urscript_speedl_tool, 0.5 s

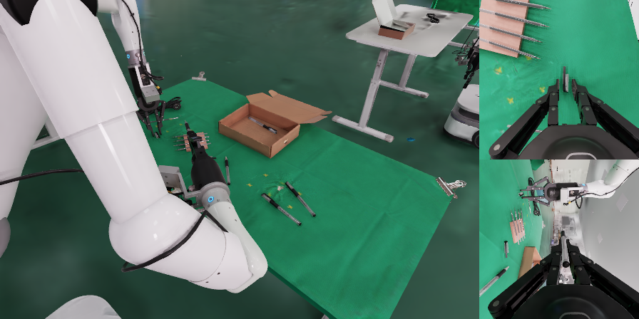R -134 491 705, -32 0 95, 0 -100 0, 8. L -309 648 952, 16 94 -30, -88 -1 -48, 23. Camera 663, 0 63 77, 100 0 0

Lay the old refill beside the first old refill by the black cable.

speedl(in_tool([0.000, 0.001, 0.000, 0.00, 0.00, 0.00]), a=5) # right
rq_move(255) # right
speedl(in_tool([0.139, -0.046, -0.123, -0.12, -0.20, 0.12]), a=5) # left
rq_move(197) # left
